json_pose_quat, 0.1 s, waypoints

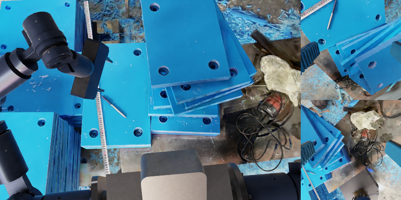R 183 -502 620, 57 -1 -82, -53 -77 -36, 92. L 401 162 456, 25 -18 -95, 89 -35 30, 92. Camera 45 33 1269, 30 -1 -95, -8 -100 -1
{"right": {"position": [0.183, -0.502, 0.620], "rotation": [0.098, -0.898, 0.326, -0.280], "gripper": 0.092}, "left": {"position": [0.401, 0.162, 0.456], "rotation": [0.145, 0.821, 0.549, 0.053], "gripper": 0.092}}

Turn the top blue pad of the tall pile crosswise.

{"right": {"rotation": [0.098, -0.898, 0.325, -0.280]}, "left": {"position": [0.388, 0.032, 0.390], "rotation": [0.130, 0.729, 0.673, 0.001]}}
